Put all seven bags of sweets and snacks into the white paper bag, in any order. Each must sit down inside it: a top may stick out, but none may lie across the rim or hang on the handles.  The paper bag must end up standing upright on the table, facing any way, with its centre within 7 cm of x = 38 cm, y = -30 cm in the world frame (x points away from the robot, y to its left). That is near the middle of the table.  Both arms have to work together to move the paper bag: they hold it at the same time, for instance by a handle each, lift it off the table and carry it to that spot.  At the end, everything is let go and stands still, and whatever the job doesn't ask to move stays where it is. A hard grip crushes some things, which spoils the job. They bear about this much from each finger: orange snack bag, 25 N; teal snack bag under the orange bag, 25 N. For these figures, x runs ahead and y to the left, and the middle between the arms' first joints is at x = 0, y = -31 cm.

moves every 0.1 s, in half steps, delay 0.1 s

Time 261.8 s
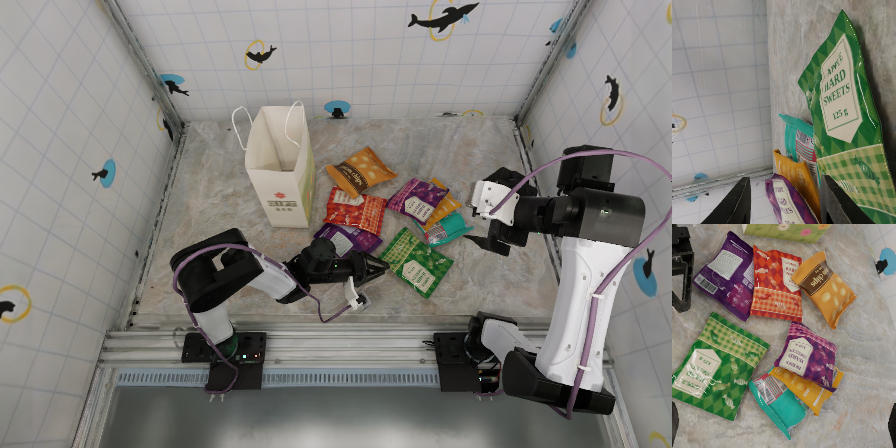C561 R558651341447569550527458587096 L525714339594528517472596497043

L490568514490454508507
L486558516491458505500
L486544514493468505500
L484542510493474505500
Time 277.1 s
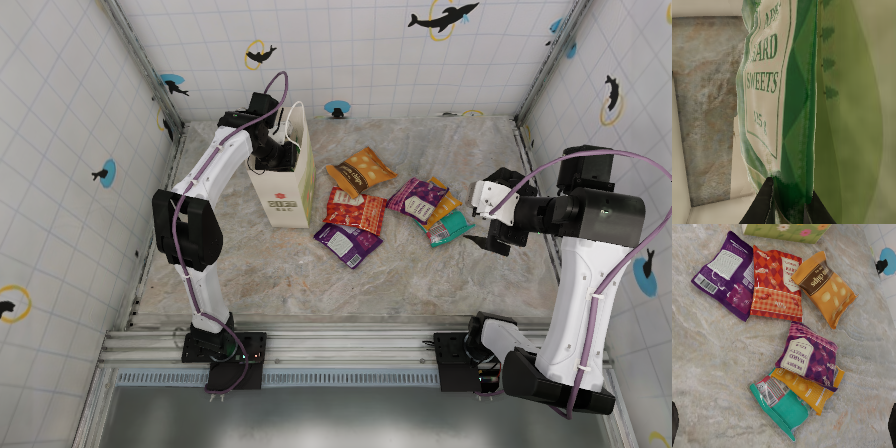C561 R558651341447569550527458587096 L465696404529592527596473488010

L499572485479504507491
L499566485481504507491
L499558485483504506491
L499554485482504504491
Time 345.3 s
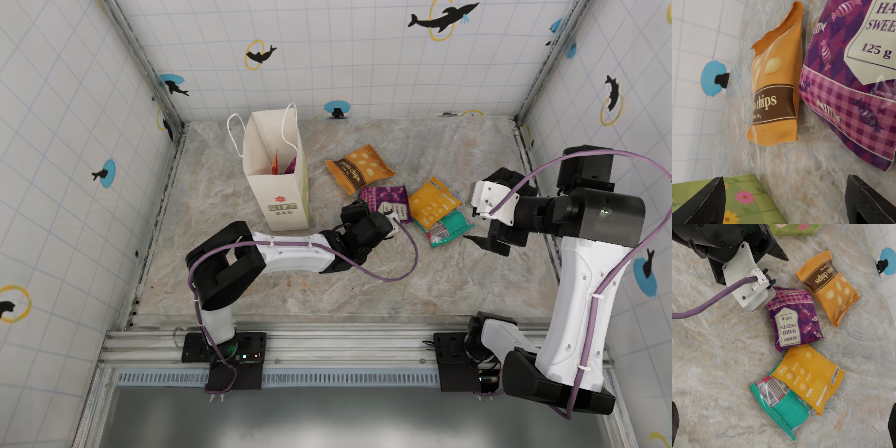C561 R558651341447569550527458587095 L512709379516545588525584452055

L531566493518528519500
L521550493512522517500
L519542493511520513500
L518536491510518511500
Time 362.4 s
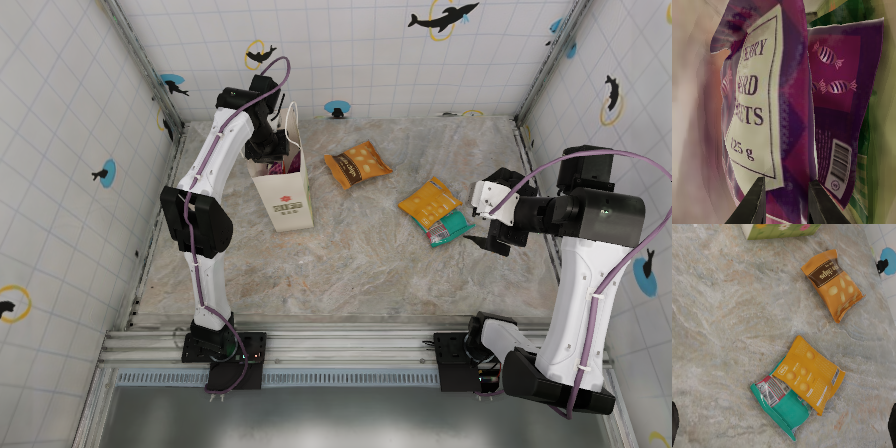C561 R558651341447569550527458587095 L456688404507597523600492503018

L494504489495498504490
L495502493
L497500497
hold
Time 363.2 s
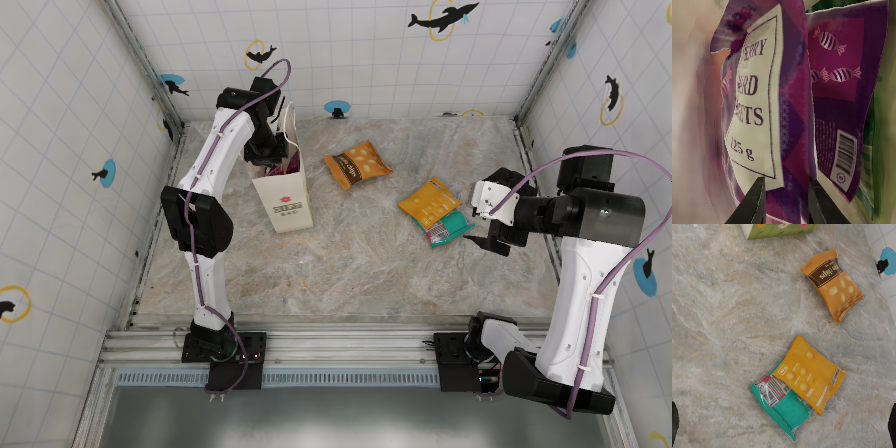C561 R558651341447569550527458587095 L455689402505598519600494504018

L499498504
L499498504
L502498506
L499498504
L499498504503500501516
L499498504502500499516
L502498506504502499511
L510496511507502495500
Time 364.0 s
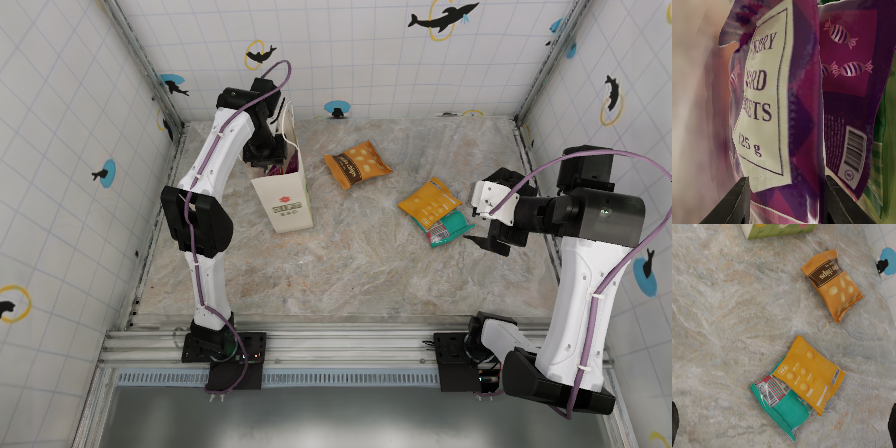C561 R558651341447569550527458587095 L454689401502598518600497505033

L511496513506502494500
L511494513506502494500
L516484514517494489500
L519478512526486484500
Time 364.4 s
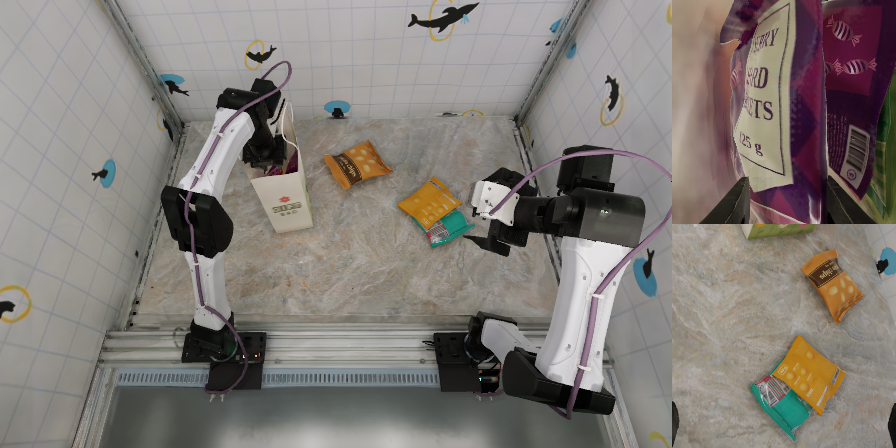C561 R558651341447569550527458587095 L454690401502598517600497506033

L520460508534480481500
L522434507539478479500
L524408502541478479500
L525390493541478479500
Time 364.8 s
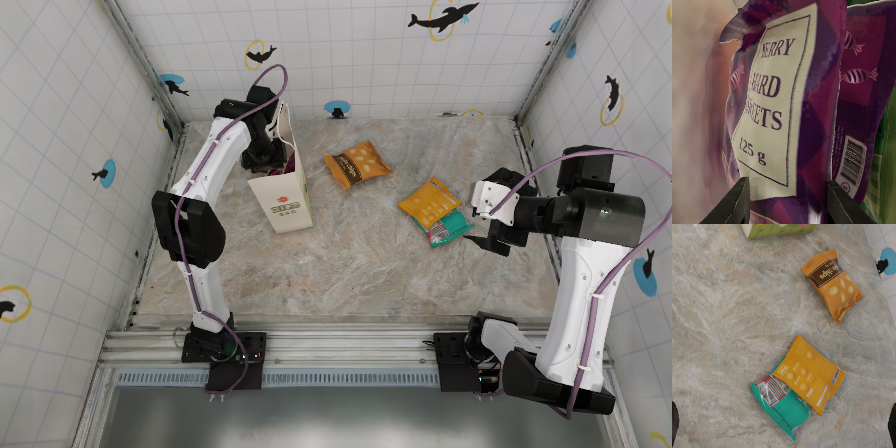C561 R558651341447569550527458587095 L454689400505596527598490516033

L524376479543478483500
L520370467543478484500
L511370460543478489500
L503372456542480491500
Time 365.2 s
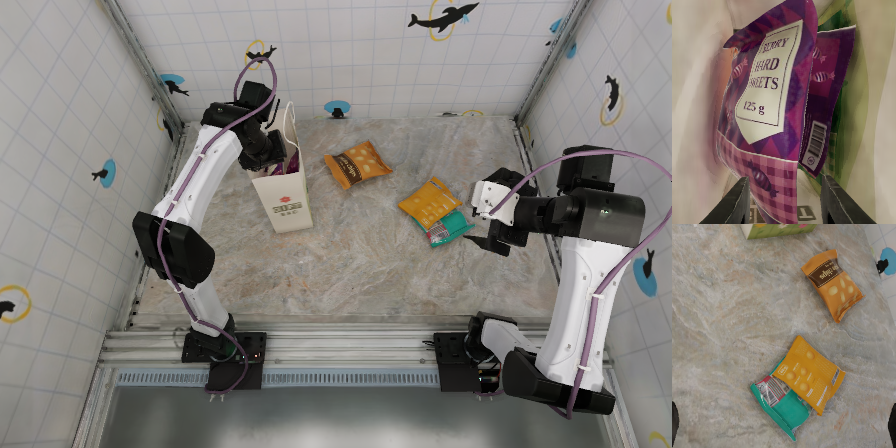C561 R558651341447569550527458587095 L456674395507590543596482524033

L502378453538484499500
L500386447534488505500
L504388441530496517500
L505378439528502526500
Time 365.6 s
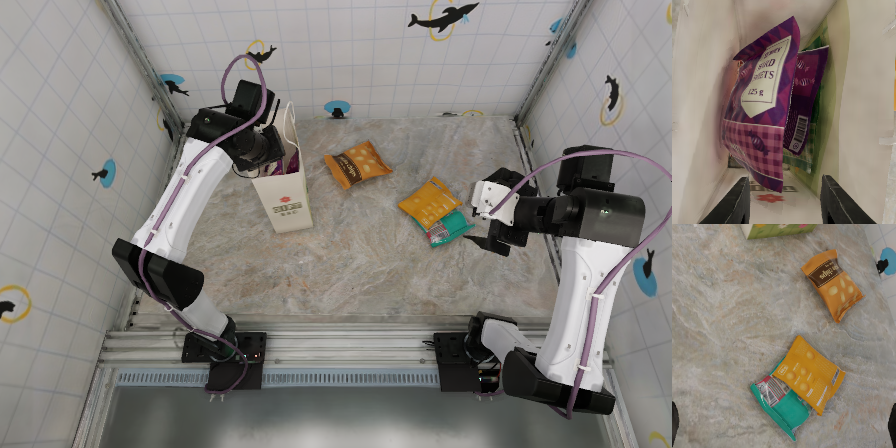C561 R558651341447569550527458587095 L457661388501584554595482526033

L505378439527508533500
L502390440521510541500
L493434458512506534500
L488474479504502524500
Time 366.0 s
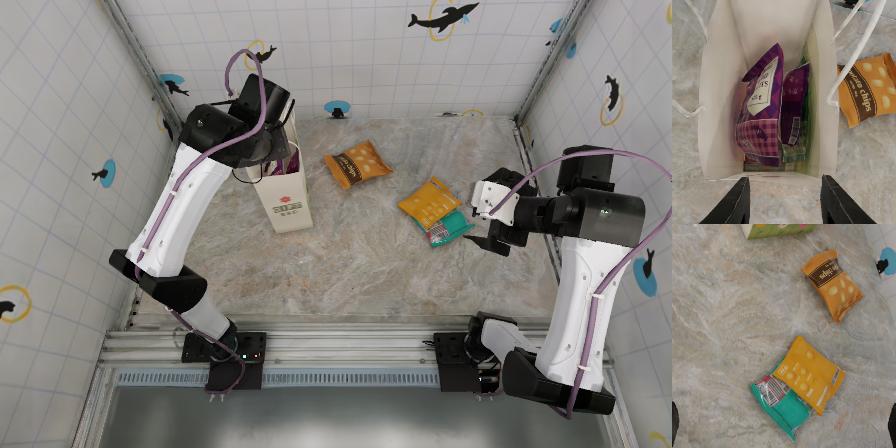C561 R558651341447569550527458587095 L461644380494576565598493518033

L483496489500500517500
L492490495503500509500
L497488497504502505500
L499486498505502502500
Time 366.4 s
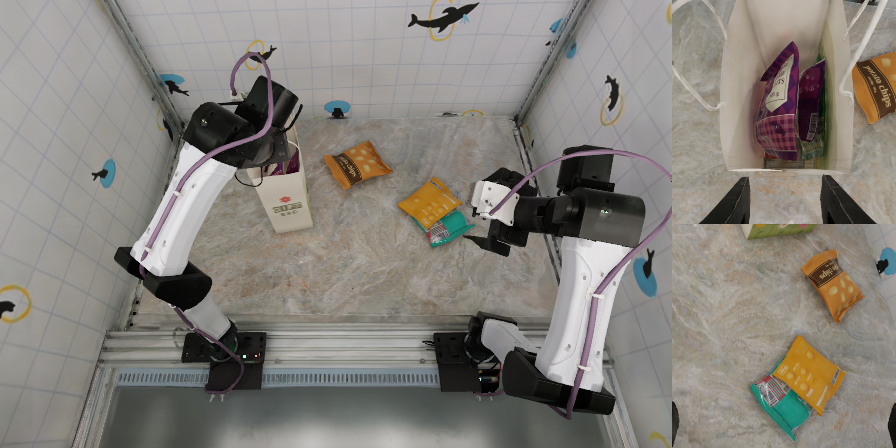C561 R558651341447569550527458587095 L459645378488576563598500519033

L502486499
L502486499
L504488499
L504494499
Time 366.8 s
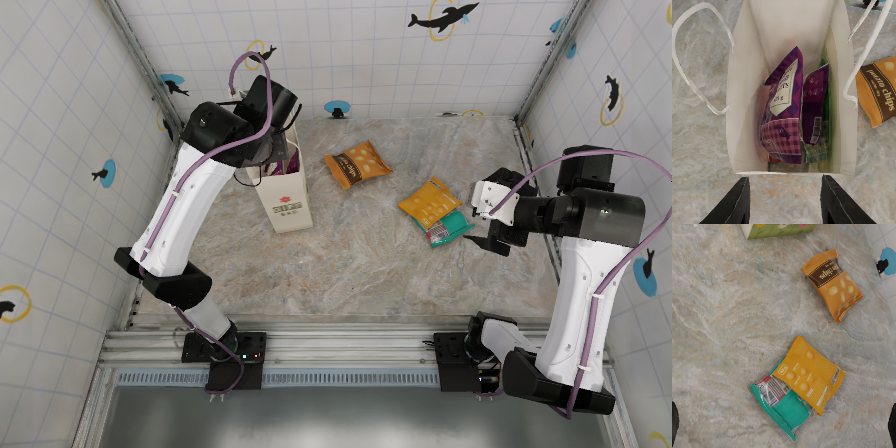C561 R558651341447569550527458587095 L458643379487575565598500519033

L504496499
hold
hold
hold
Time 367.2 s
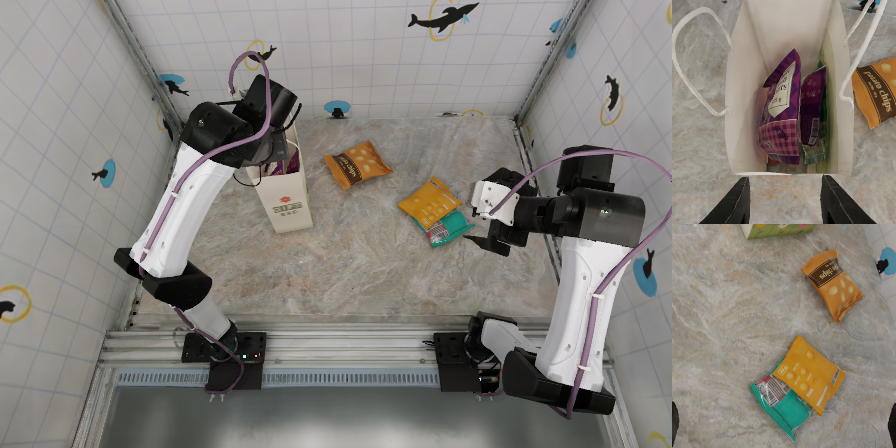C561 R558651341447569550527458587095 L459643378488575565598500519033

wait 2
L526518508502510510500
L548536515502518523500
L546536515502518523500
L552544526505520526507
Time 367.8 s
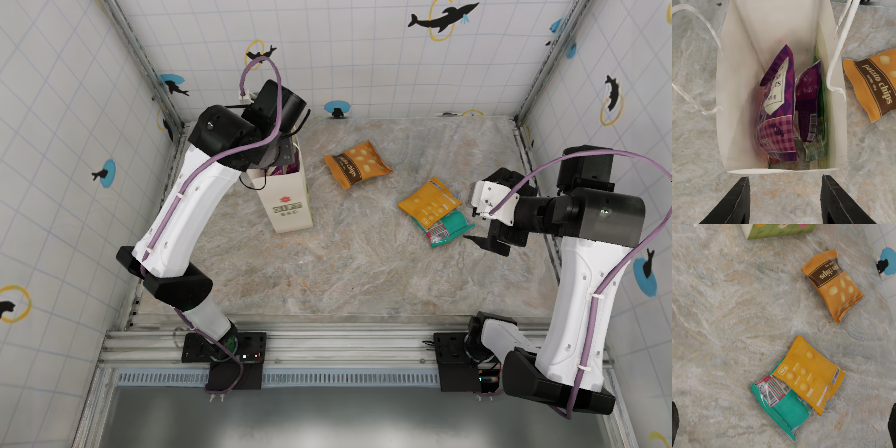C561 R558651341447569550527458587095 L464646378487575565599508510033

L555546533508520529507
L547536530508516523500
L555540533511520524500
L557546535512522528500
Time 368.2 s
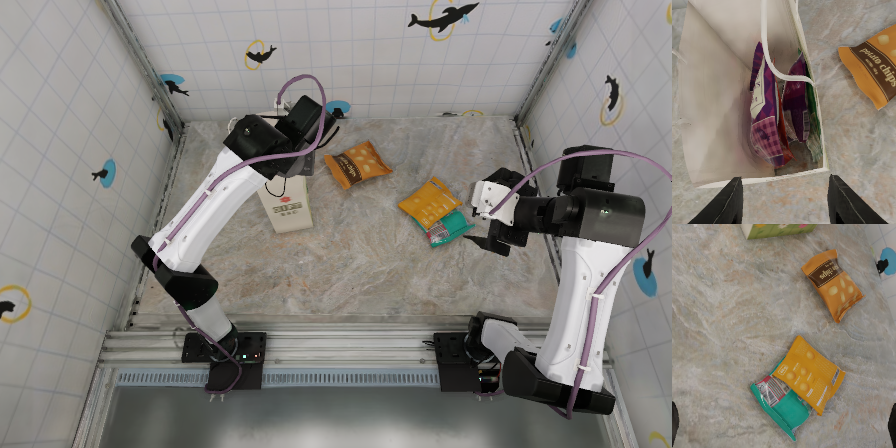C561 R558651341447569550527458587095 L471652380485572568598521500039

L547540530511518524500
L552542532511520526507
L555548535512522528507
L542542529510518522500
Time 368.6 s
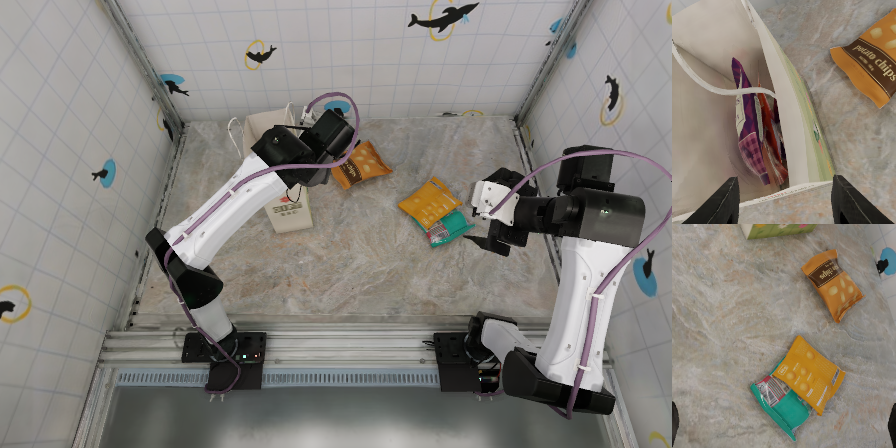C561 R558651341447569550527458587095 L479659383483568572593535489046

L548550534511520526500
L550554537512522528500
L541544532510518522500
L544554535511520526507
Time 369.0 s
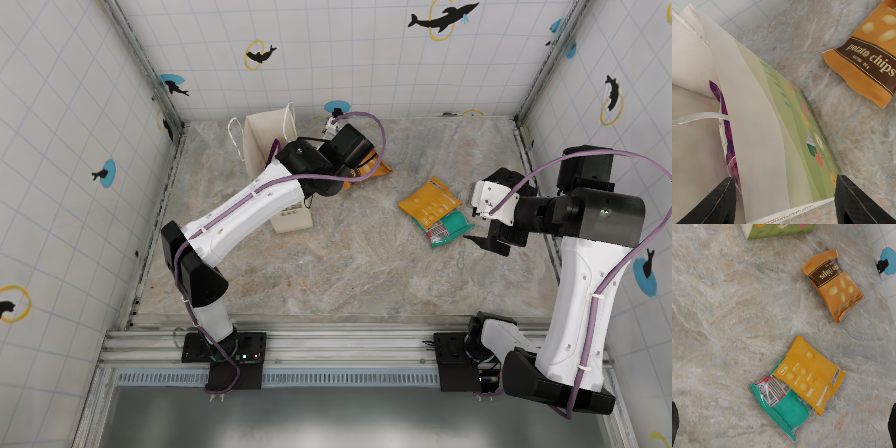C561 R558651341447569550527458587095 L485667386482564575585548479046

L546558539514524527507
L535548532512518521500
L538556535513522525500
L540558541516524526500
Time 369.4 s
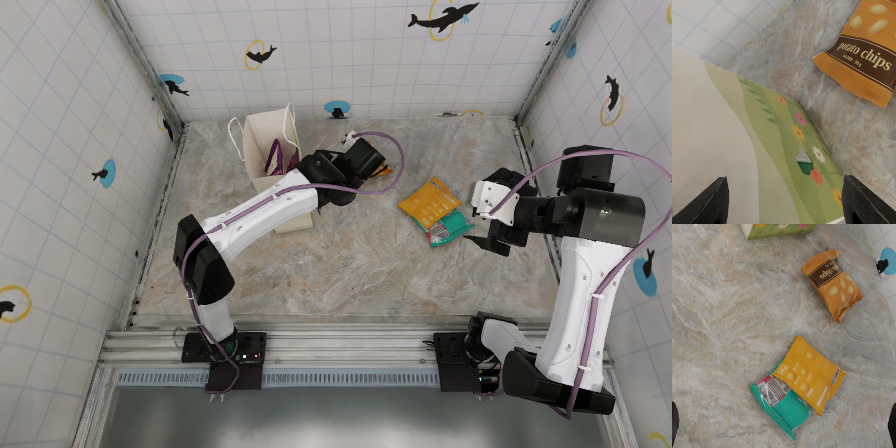C561 R558651341447569550527458587095 L490674389483559579575560472052

L531548533514518521500
L534556535514520522506
L534562536515524524506
L528552530514520521500
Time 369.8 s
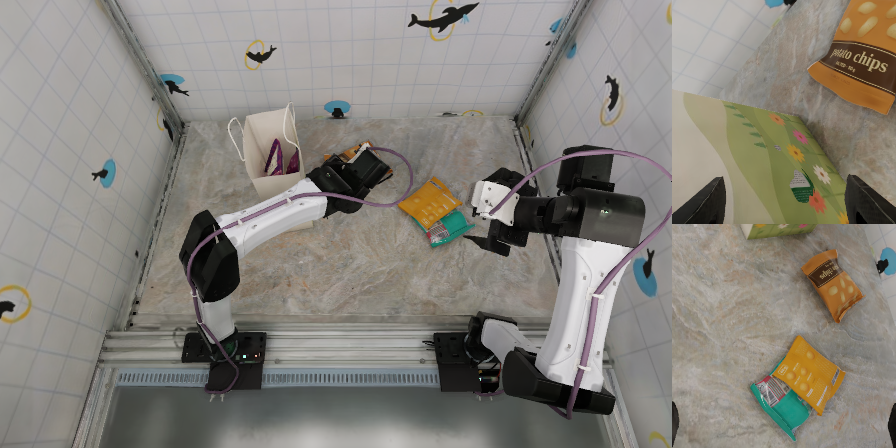C561 R558651341447569550527458587095 L494683393484553583562571466058

L529560532514522522500
L529562534517524524500
L523552530517520517500
L523560530518522521500
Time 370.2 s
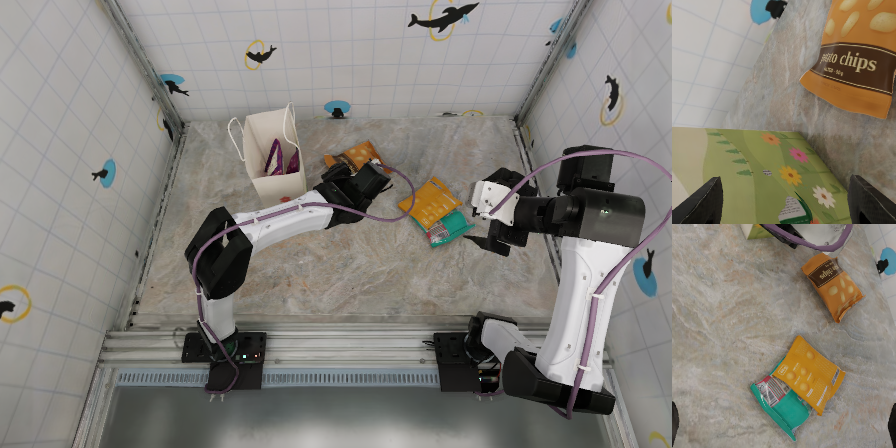C561 R558651341447569550527458587095 L497694396487549586546580462058

L524562532520524520500
L518548527519520517500
L516558528518522519500
L517558530522524520500
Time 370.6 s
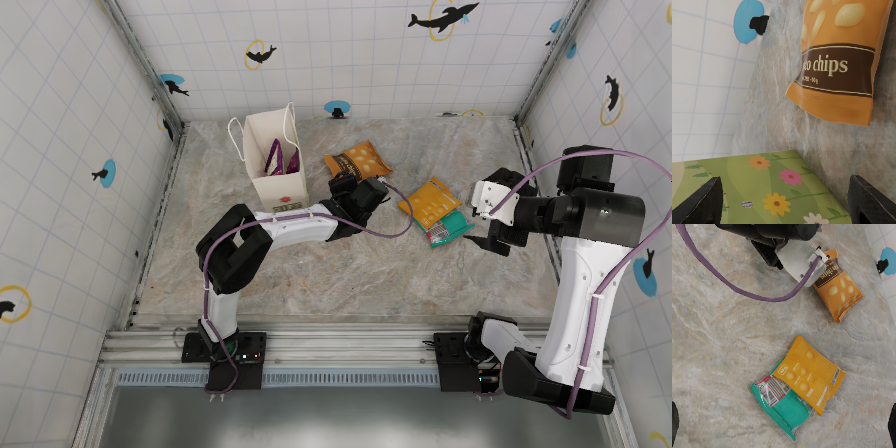C561 R558651341447569550527458587095 L500704399492543590530587461058

L514546527519520512500
L513552523518520515500
L511542524519520512500
L511542524519522510500
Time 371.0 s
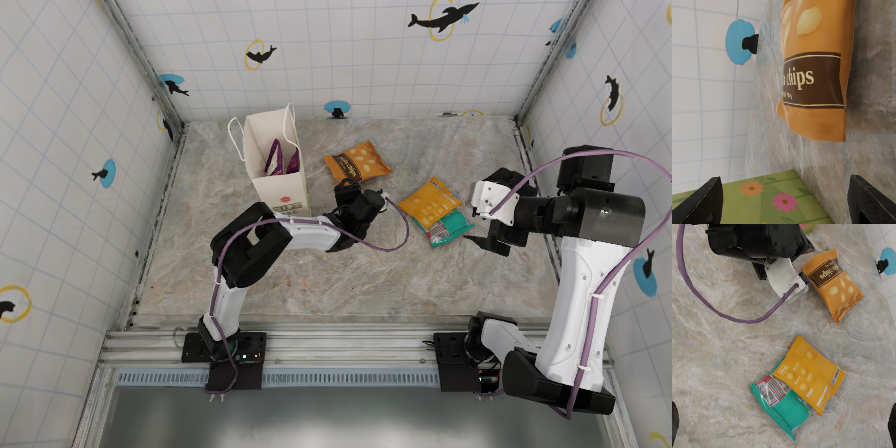C561 R558651341447569550527458587095 L503714401496536593514593465058

L505532519513516506500
L502524518511516502500
L502518516513514500500
L499524515511514500500
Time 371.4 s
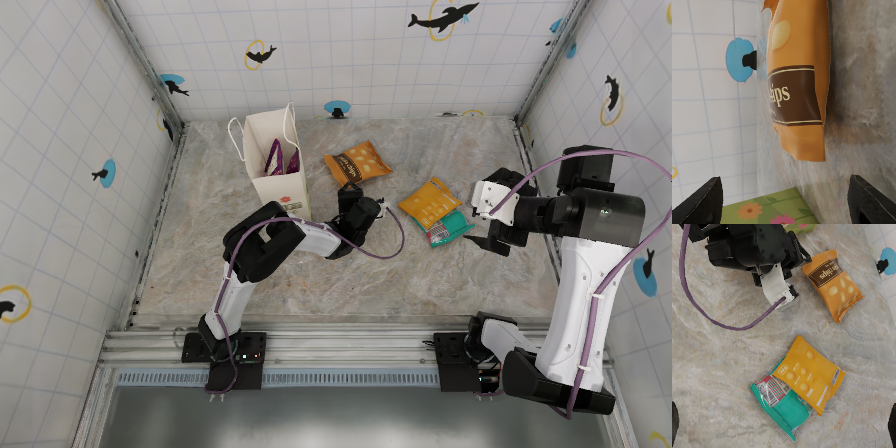C561 R558651341447569550527458587095 L504718402501531595505595469058

L498530511509512501500
L497526510507512502500
L497520510508510499500
L495518510506510498500
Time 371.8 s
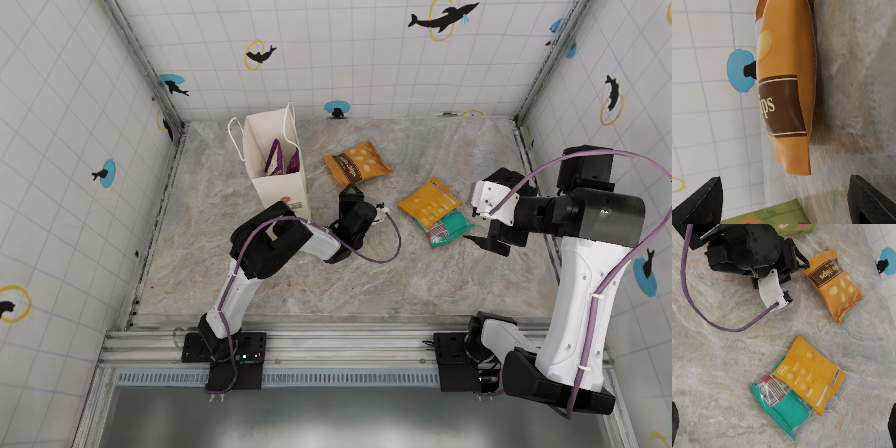C561 R558651341447569550527458587095 L505722403504529596499596471058

L493522509506510498500
L492520507506508498500
L492516507503506497500
L493510505502506495500
